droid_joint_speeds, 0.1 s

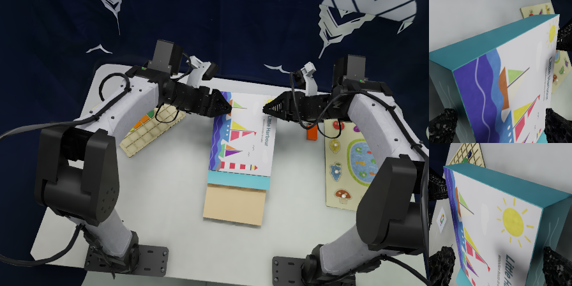R joints -2 101 74 -46 -50 -6, 373 -110 161, 22 76 -61, 31 -65 -69, 70. L joints -11 102 73 -34 47 -1, 375 32 154, 16 -78 -61, -44 -61 66, 70. Camera -13 22 793, 41 2 -91, 8 -100 1

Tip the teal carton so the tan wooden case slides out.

[-0.01, 0.09, -0.33, 0.16, 0.02, 0.06, 0.26, 0.00, 0.11, -0.34, 0.23, 0.02, -0.08, 0.25]
